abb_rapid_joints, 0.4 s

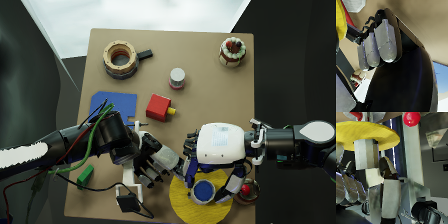R joints -30 -52 57 -81 48 28, 263 -80 112, -86 36 -35, -38 -92 -1, 45, tips 43 108 67, 46 38 74, 22 75 5, 35 74 -9, 46 75 -28. L joints 20 -76 57 6 57 -55, 299 -43 65, 9 -98 -17, 23 19 -96, 4, tips 40 -88 68, 38 -56 70, 22 -73 14, 36 -74 -2, 50 -73 -16. Camera 174 10 870, 31 -1 -95, 5 -100 3
T_ROB_R: MoveAbsJ [-29.8,-52.0,57.3,-81.4,48.3,28.4], vmax, fine, tool0;
T_ROB_R: g_MoveTo 44.9;
T_ROB_R: Set_thumb [42.6,108.1,67.2];
T_ROB_R: Set_index [45.8,38.0,73.9];
T_ROB_R: Set_middle [21.8,74.6,5.1];
T_ROB_R: Set_ring [35.0,74.5,-8.8];
T_ROB_R: Set_little [46.2,74.6,-28.1];
T_ROB_L: MoveAbsJ [19.9,-76.2,57.4,5.7,56.9,-54.9], vmax, fine, tool0;
T_ROB_L: g_MoveTo 4.1;
T_ROB_L: Set_thumb [39.9,-88.0,67.9];
T_ROB_L: Set_index [38.3,-56.1,70.2];
T_ROB_L: Set_middle [21.9,-73.2,13.8];
T_ROB_L: Set_ring [35.5,-74.0,-1.8];
T_ROB_L: Set_little [50.4,-73.1,-16.1];

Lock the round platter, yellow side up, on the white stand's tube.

T_ROB_R: MoveAbsJ [-35.1,-45.8,49.0,-65.9,38.3,17.0], vmax, fine, tool0;
T_ROB_R: g_MoveTo 0.0;
T_ROB_L: MoveAbsJ [26.6,-70.0,54.2,-3.0,46.5,-57.6], vmax, fine, tool0;
T_ROB_L: g_MoveTo 0.0;
T_ROB_L: Set_index [38.2,-56.7,69.9];
